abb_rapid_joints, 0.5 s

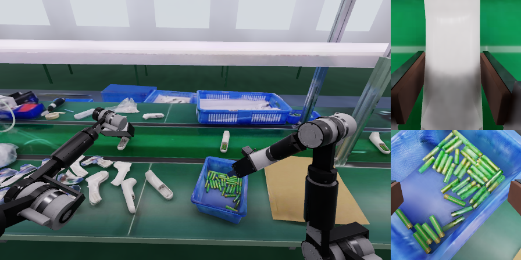R joints 150 -100 -99 -101 14 126 -4, 594 -155 162, 50 29 -82, 50 -87 0, 74. L joints -148 -96 112 -45 -3 65 -21, 956 369 40, 62 -1 -78, -1 -100 0, 35. Torso joints 496. Base. Camera 129 -2 601, 85 0 -52, 1 -100 2
T_ROB_R: MoveAbsJ [149.9,-100.4,-98.7,-100.8,14.4,126.0,-3.7], vmax, fine, tool0;
T_ROB_R: g_MoveTo 74.0;
T_ROB_L: MoveAbsJ [-147.7,-96.1,112.0,-44.7,-2.6,64.7,-21.2], vmax, fine, tool0;
T_ROB_L: g_MoveTo 35.1;
Set_torso [495.8];
Set_base [0.0,0.0,0.0];

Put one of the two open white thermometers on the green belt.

T_ROB_L: MoveAbsJ [-149.8,-96.9,112.5,-37.5,-2.9,60.2,-21.2], vmax, fine, tool0;
T_ROB_L: g_MoveTo 59.1;
